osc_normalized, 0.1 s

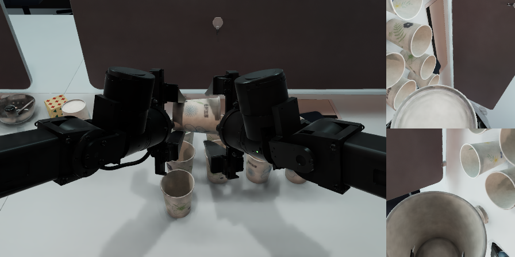R 411 -18 223, 80 41 -44, -48 0 -88, 86. L 423 32 221, 79 -43 -43, 47 -1 88, 56. Camera -34 11 583, 76 0 -65, 0 -100 0

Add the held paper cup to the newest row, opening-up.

[0.012, 0.004, -0.011, 0.008, -0.003, -0.007, -0.34, 0.000, 0.000, 0.000, 0.000, 0.000, 0.000, -0.12]
